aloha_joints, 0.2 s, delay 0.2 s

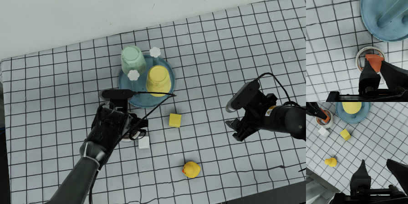R joints 7 82 -43 20 34 -40, 299 -223 112, 33 20 -92, 51 -86 -1, 58. L joints -31 119 -80 5 43 -20, 380 75 35, 19 -7 -98, -28 -96 2, 27. Camera 202 20 778, 28 -5 -96, -27 -96 -3
[-0.533, 2.082, -1.401, 0.080, 0.742, -0.348, 0.27, 0.115, 1.439, -0.747, 0.341, 0.589, -0.696, 0.58]

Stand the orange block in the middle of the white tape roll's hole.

[-0.535, 2.089, -1.387, 0.092, 0.734, -0.367, 0.21, 0.115, 1.439, -0.747, 0.341, 0.589, -0.696, 0.57]
